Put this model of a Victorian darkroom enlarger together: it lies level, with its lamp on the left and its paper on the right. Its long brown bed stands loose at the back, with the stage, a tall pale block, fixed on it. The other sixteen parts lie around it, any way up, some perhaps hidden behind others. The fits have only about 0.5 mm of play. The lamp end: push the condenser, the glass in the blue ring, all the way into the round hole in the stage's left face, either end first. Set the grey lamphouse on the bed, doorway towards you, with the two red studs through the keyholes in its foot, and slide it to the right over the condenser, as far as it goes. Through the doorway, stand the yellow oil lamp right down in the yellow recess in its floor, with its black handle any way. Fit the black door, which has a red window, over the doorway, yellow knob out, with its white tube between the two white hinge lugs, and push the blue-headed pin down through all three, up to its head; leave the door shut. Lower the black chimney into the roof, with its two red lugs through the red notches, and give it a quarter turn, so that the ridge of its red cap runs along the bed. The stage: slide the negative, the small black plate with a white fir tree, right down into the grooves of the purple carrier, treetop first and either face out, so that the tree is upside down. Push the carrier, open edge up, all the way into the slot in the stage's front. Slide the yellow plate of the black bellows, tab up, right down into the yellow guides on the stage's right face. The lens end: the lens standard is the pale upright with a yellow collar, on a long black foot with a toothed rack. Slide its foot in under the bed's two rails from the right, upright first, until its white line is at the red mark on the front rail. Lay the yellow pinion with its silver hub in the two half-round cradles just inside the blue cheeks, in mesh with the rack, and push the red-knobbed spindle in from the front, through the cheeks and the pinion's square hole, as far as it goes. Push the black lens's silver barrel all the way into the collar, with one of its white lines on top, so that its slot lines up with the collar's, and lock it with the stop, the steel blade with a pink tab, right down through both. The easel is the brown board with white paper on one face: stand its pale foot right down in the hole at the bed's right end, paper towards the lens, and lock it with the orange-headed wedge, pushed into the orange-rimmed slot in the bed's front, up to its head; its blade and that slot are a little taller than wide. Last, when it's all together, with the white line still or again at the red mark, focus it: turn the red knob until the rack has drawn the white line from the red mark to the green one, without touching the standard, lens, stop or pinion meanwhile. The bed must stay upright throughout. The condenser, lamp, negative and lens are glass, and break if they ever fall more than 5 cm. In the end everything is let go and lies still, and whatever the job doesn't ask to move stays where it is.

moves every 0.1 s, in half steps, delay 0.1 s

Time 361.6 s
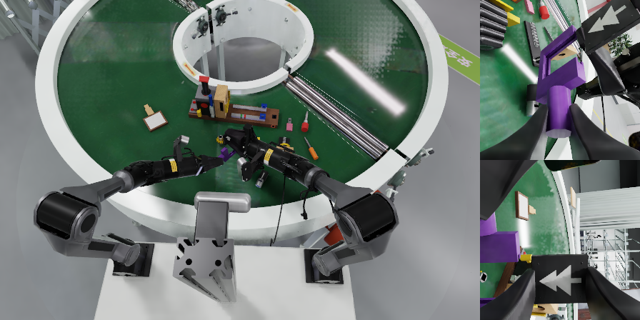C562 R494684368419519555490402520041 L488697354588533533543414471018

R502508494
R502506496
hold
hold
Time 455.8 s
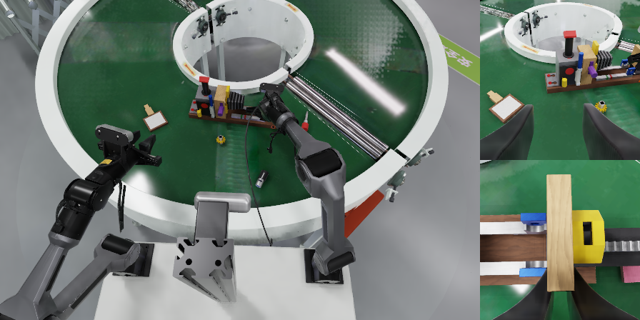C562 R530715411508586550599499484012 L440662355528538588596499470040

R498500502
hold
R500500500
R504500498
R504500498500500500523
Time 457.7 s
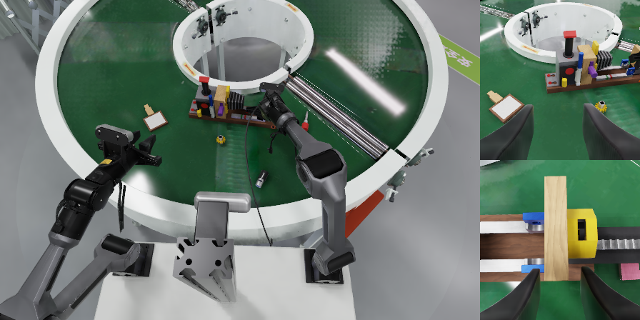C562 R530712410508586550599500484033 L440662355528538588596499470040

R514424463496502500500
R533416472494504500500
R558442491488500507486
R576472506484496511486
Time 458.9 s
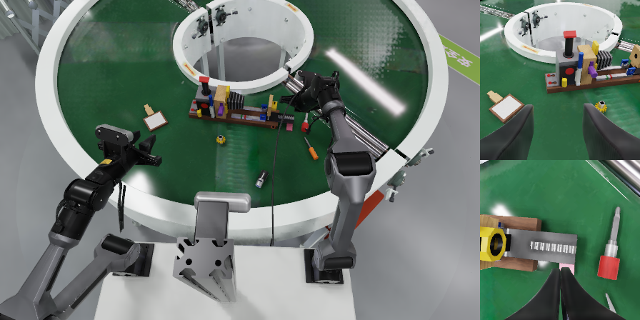C562 R554704410485591539598518496002 L440662355528538588596499470040

R513556515503488524500
R507548514505490522500
R509546512503496520500
R504540510503498518500
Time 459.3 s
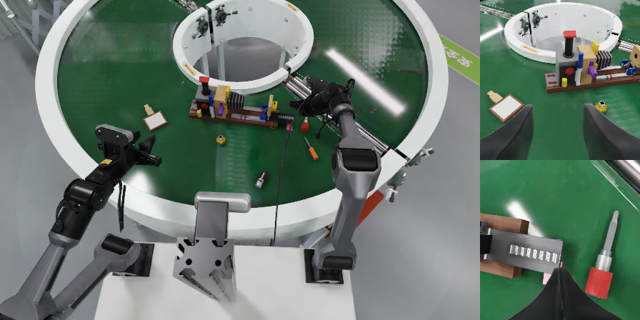C562 R559712411476589539597525503000 L440662355528538588596499470040

R500536510503498518500
R498534508503498516500
R496528506503500516500
R492526504501500514500
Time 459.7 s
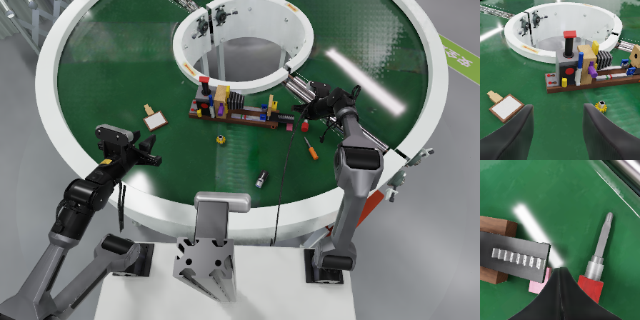C562 R561717412472587541596529505000 L440662355528538588596499470040

R488524505501502514500
R488524503499502514500
R488524503499502514500
R488520503499502512500
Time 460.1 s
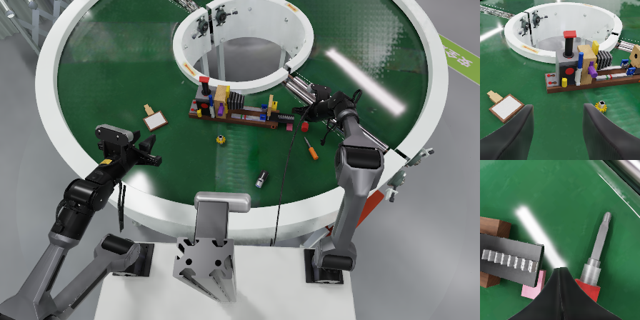C562 R562720413470586542595530506000 L440662355528538588596499470040

R486514503499502512500
R486510501499502512500
R484508501499502512500
R486508501497502512500
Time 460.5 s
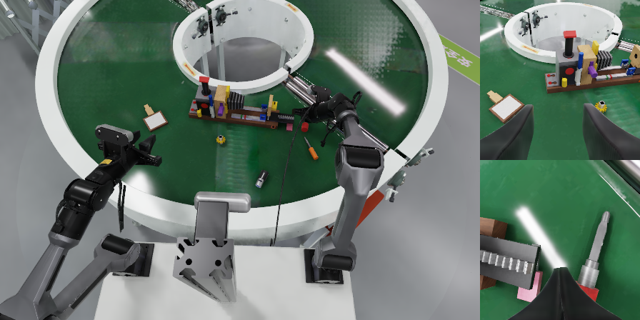C562 R562721413470585543595530506000 L440662355528538588596499470040

R486506501497502512500
R488504501498502510500
R490500500498500506500
R494498498
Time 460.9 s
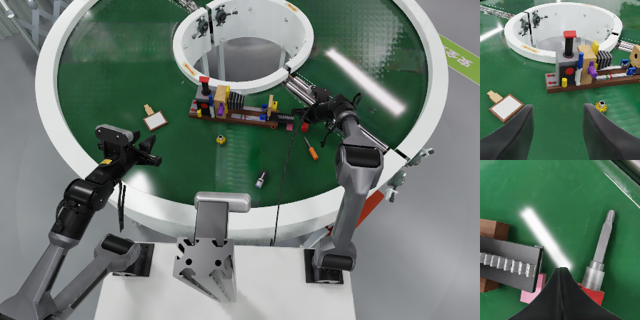C562 R561722413468584543594534504000 L440662355528538588596499470040

R496500498
hold
hold
hold
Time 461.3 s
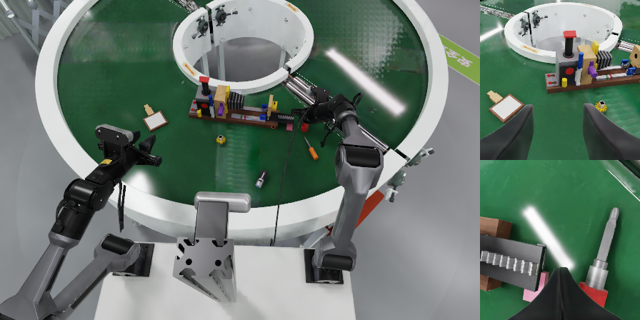C562 R560722413467584542594535504000 L440662355528538588596499470040

hold
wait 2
R484500503
R468500506
R472500505
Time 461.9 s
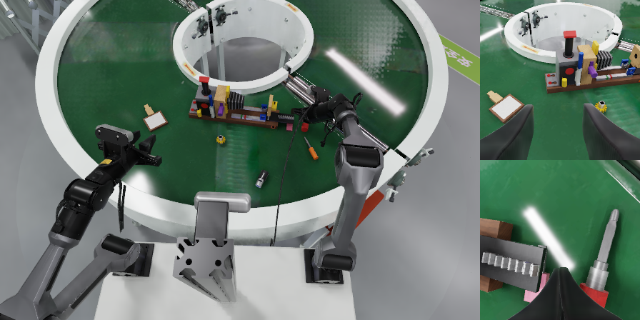C562 R560722413466584542593535504000 L440662355528538588596499470040

R472500505
R474500507
R486500509
R486500509
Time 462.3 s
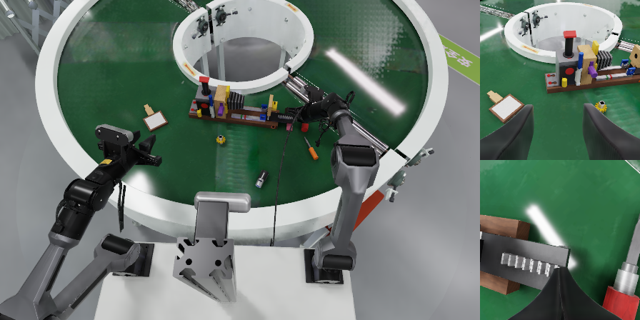C562 R555722413465584541593536504000 L440662355528538588596499470040

R486502509
R482502507
R480502507
R478504507
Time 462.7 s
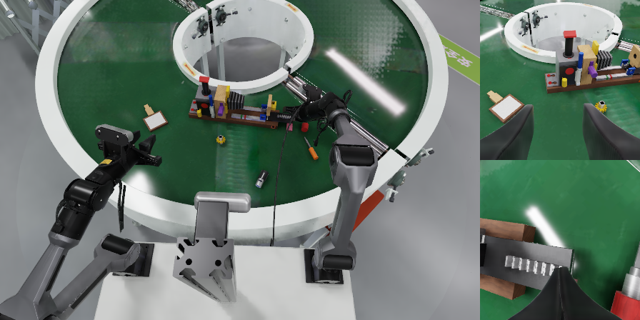C562 R553722414466584542593536503000 L440662355528538588596499470040

R478504507
R482506505
R492502504
R496504504
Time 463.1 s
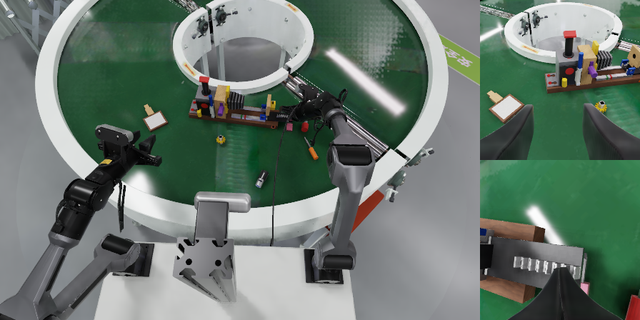C562 R550722415466584541593536504000 L440662355528538588596499470040

R498504504
R498504504
R498504504
R498504502
R498504502
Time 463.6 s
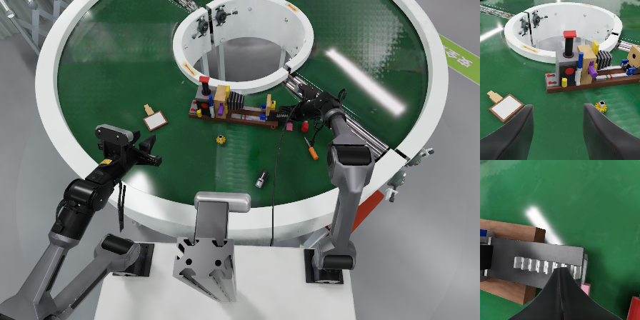C562 R550722415467584542594535504000 L440662355528538588596499470040

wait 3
R508496502
R518490503
R532490504
R542492504
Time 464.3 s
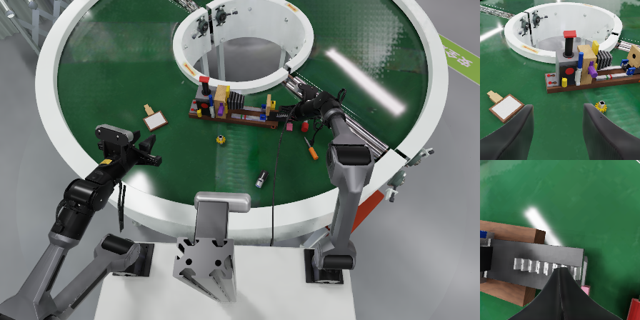C562 R550722415467584542594535504000 L440662355528538588596499470040

R544500500
R540508498
R534510500
R528512501
